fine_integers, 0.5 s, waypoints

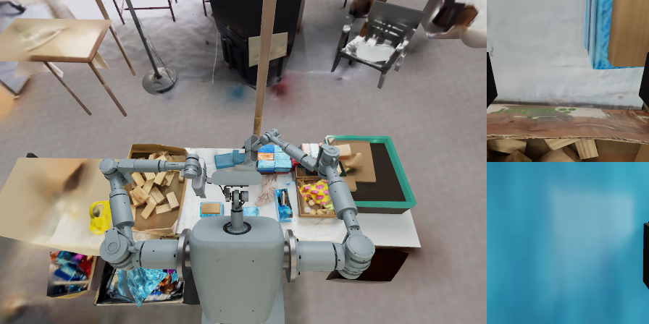R 649 3 94, 20 38 -90, 98 -3 21, 82. L 380 194 237, 0 0 -100, -100 0 0, 88. Camera -155 -38 1474, 49 2 -87, 1 -100 -2
64880,345,9386,-20751,-20909,-6391,8198,38050,19450,23693,-22172,22243,-45,8800

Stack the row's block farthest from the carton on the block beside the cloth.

45086,668,9586,-20805,-21795,-5745,7472,37778,19257,23461,-22235,22281,-21,8800
